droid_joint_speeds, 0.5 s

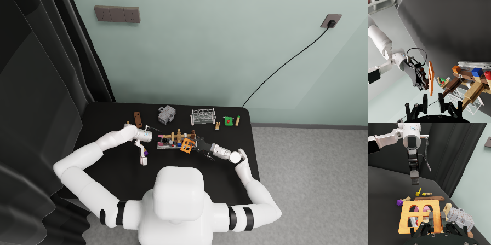R joints 18 45 -35 -90 30 -26 41, 440 -66 190, 33 94 3, 87 -32 38, 13. L joints -85 56 95 -98 54 -46 9, 411 44 221, 5 -85 -52, 42 49 -76, 20. Camera -137 -11 1309, 53 0 -85, 3 -100 3

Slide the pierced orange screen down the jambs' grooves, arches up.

[0.29, -0.19, -0.13, 0.32, 0.02, -0.18, 0.43, 1.00, 0.04, 0.00, 0.02, 0.00, 0.14, -0.02, 0.08, 0.72]
